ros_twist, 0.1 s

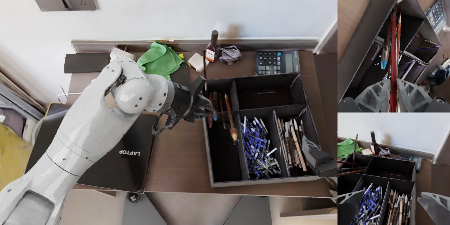R 356 -295 236, 77 24 -59, 29 -96 -1, 79. L 439 -49 176, 8 -68 -73, 60 -55 58, 7. Camera 170 -3 843, 37 8 -93, 4 -100 -7

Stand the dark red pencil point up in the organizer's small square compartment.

right_twist: {linear: {x: 0.000, y: 0.000, z: 0.000}, angular: {x: 0.00, y: 0.00, z: 0.00}}
right_gripper: {position: 0.079}
left_twist: {linear: {x: 0.006, y: 0.001, z: -0.039}, angular: {x: 0.00, y: 0.00, z: 0.00}}
left_gripper: {position: 0.000}
